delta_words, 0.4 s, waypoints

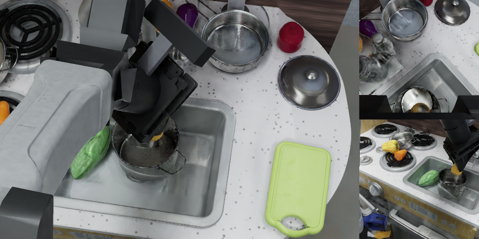R -40 722 348, 41 85 34, 66 -1 -76, 28. Camera 770, 0 90 44, 100 0 0

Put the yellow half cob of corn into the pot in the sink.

R left 1 down 28 away 7 tipaway 1 close 6
